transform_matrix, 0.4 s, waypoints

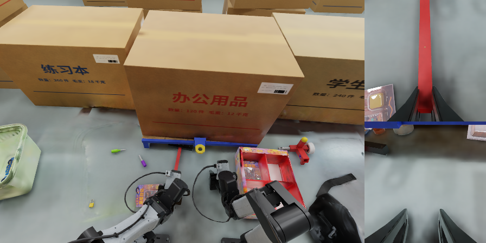R 306 -93 18, 81 18 -56, 18 -98 -6, 41. L 218 106 31, 65 -4 -76, -11 -99 -4, 16. Camera -57 55 863, 62 2 -79, 5 -100 1
right matrix: 0.556 0.184 0.810 0.306 0.057 -0.981 0.184 -0.093 0.829 -0.056 -0.556 0.018; gripper: 0.041
left matrix: 0.753 -0.110 0.649 0.218 -0.108 -0.993 -0.043 0.106 0.649 -0.038 -0.760 0.031; gripper: 0.016

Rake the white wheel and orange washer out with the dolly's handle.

right matrix: 0.556 0.185 0.811 0.306 0.057 -0.981 0.185 -0.093 0.829 -0.056 -0.556 0.018; gripper: 0.040
left matrix: 0.708 -0.119 0.696 0.251 -0.083 -0.993 -0.085 0.094 0.701 0.003 -0.713 0.051; gripper: 0.000
